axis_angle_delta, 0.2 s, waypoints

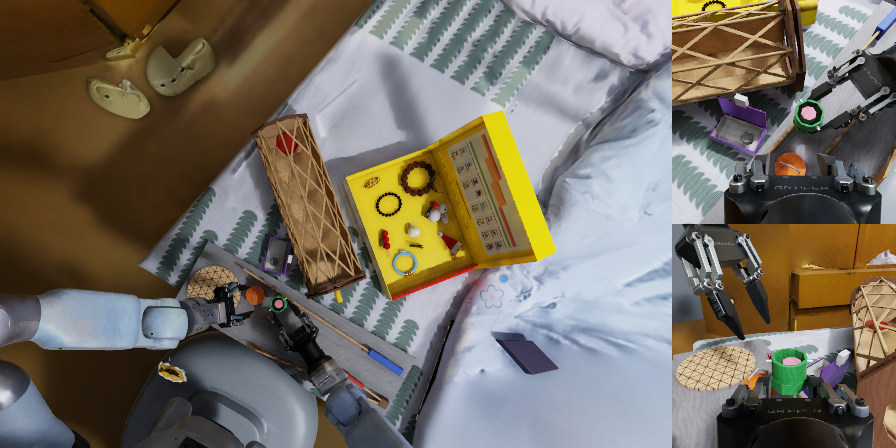R 385 17 100, 39 86 -34, 91 -41 0, 41. L 368 86 146, 28 -34 -90, -80 -61 -2, 55. Camera 570 -40 1460, 5 3 -100, 49 -87 0

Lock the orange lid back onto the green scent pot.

right position: 0.0 0.0 0.0; gripper: 0.0
left position: -1.0 1.4 -1.6; rotation: -0.61 -0.24 0.76 4.8; gripper: 6.6
